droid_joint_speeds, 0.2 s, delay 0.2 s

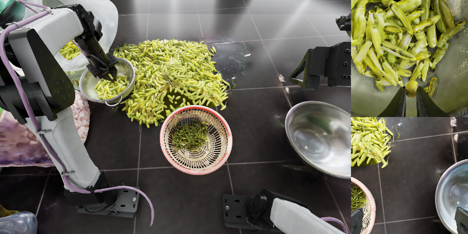R joints -14 74 90 -79 -7 -12, 272 -276 317, 48 1 -88, 0 -100 -1, 90. L joints 11 129 112 -73 2 -35, 430 306 101, 1 -3 -100, 71 -70 3, 10. Camera 48 -2 562, 43 6 -90, 7 -100 -4

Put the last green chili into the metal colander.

[0.00, 0.00, 0.00, 0.00, 0.00, 0.00, 0.00, 0.03, -0.01, -0.13, 0.15, -0.01, 0.10, 0.90]
